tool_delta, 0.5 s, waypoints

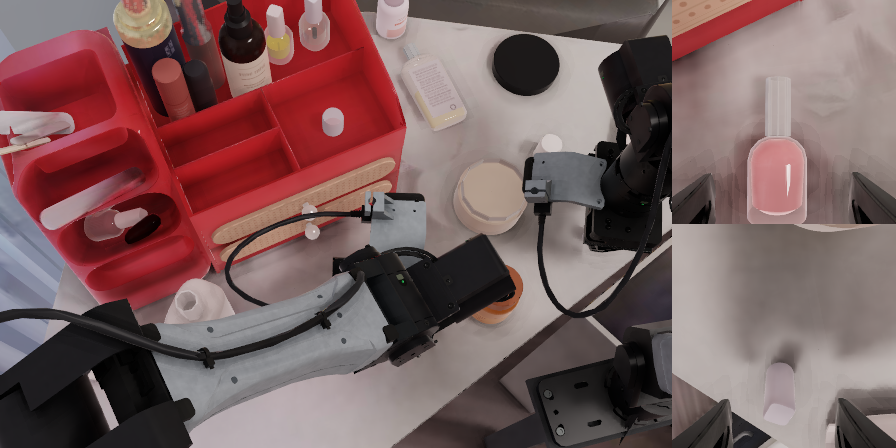R 287 785 292, 0 100 0, 16 0 99, 53. L 53 799 233, 0 88 47, 100 1 -1, 67. Camera 829, 0 94 35, 100 0 0

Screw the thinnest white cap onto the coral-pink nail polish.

R498496520501499499500 L495497517499499502501
